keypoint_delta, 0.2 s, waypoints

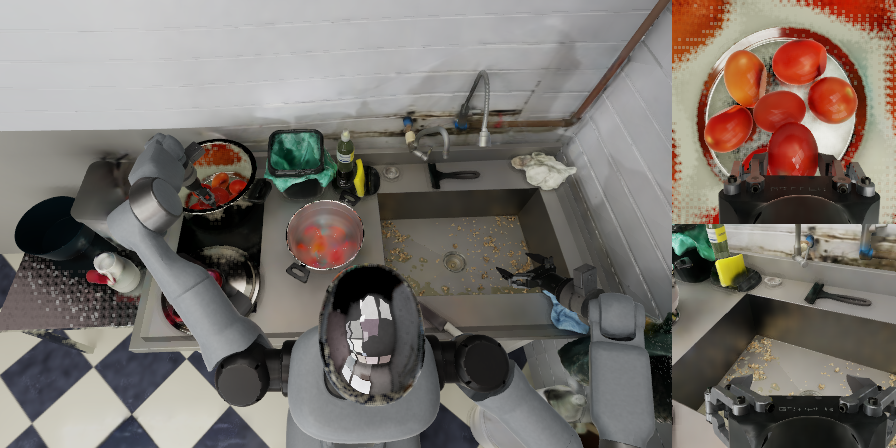R 479 983 434, -36 60 72, 90 4 42, 102. L -445 1069 694, 7 99 13, 79 3 -61, 53. Camera 1150, -1 87 49, 100 1 0

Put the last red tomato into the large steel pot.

L500510501496501503504501497
